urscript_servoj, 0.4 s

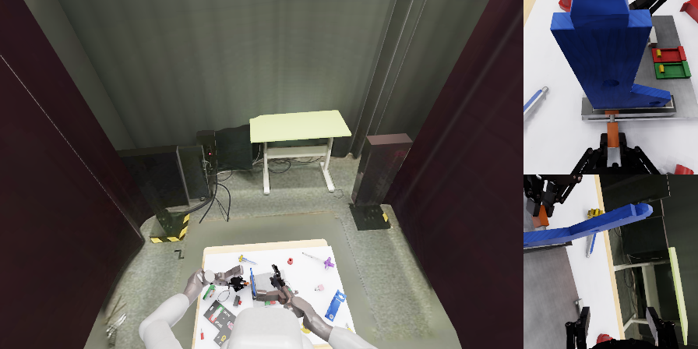R joints 8 31 -54 -96 -38 31 1, 455 -55 125, 83 30 -46, 52 -16 84, 70. L joints -46 35 85 -56 -32 -6 -42, 441 103 33, 8 -70 -71, -99 -12 0, 13. Camera -55 -9 1386, 71 -2 -71, -6 -100 -3
servoj([0.1330, 0.5397, -0.9438, -1.6737, -0.6699, 0.5350, 0.0239]) # right
rq_move(0) # right
servoj([-0.8103, 0.6126, 1.4908, -0.9813, -0.5530, -0.1108, -0.7363]) # left
rq_move(207) # left

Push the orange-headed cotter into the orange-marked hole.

servoj([-0.8116, 0.5987, 1.4916, -0.9827, -0.5518, -0.0981, -0.7282]) # left
rq_move(255) # left
